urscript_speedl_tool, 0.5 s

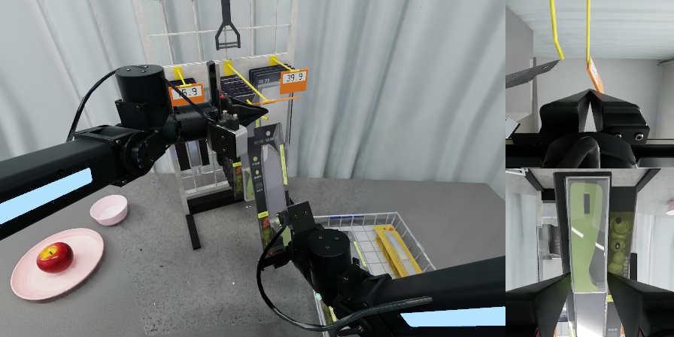R 59 453 376, -36 29 89, -93 1 -37, 41. L 12 193 417, 93 2 36, 1 -100 2, 0. Camera 709, -1 60 80, 100 1 0

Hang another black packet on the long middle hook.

speedl(in_tool([0.001, -0.004, 0.000, 0.00, -0.01, 0.01]), a=5) # right
rq_move(255) # right
speedl(in_tool([0.000, 0.000, 0.000, 0.00, 0.00, 0.00]), a=5) # left
rq_move(255) # left
